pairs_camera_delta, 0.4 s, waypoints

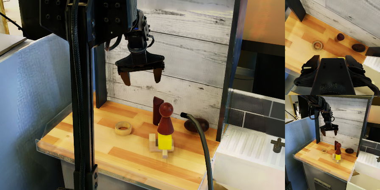R -1 -39 809, 10 60 80, 99 -11 -4, 56. Camera 565, 0 -85 -53

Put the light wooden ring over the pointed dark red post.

position x=-46 y=+94 z=+86 rotation rx=+4.7 ry=+1.5 rz=+9.0
